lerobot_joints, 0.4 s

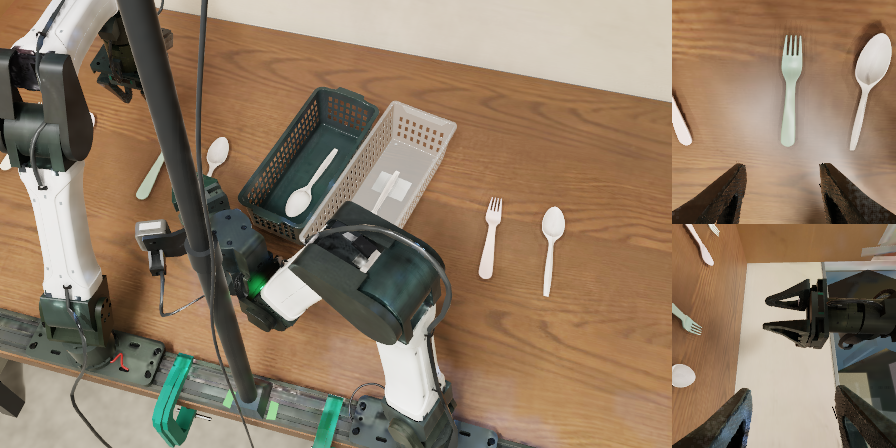R joints 71 103 37 65 22 -90, 220 165 193, 67 74 -1, 0 1 100, 48. L joints 7 115 108 -83 -3 8, 378 311 163, 0 5 -100, 0 -100 -5, 44. Camera -278 -197 977, 52 14 -84, 26 -97 0
{"right_j1.pos": 70.8, "right_j2.pos": 102.6, "right_j3.pos": 37.0, "right_j4.pos": 65.3, "right_j5.pos": 22.1, "right_j6.pos": -90.3, "right_grip.pos": 52, "left_j1.pos": 6.8, "left_j2.pos": 115.5, "left_j3.pos": 108.4, "left_j4.pos": -82.8, "left_j5.pos": -2.6, "left_j6.pos": 8.2, "left_grip.pos": 48}

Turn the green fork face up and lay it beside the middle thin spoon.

{"done": true}
